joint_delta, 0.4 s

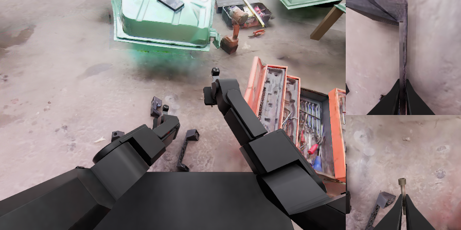R joints -22 7 25 -76 -14 -19 72, 605 -140 208, 36 2 -93, 6 -100 0, 5. L joints 29 8 -47 26 24 37 -47, 542 96 28, 19 31 -93, -1 -95 -32, 9. Torso joints 328. Base. Camera 219 27 758, 49 0 -87, 0 -100 0

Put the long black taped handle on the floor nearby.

R500500500500500500500495 L500468441580525541427491 B500500500
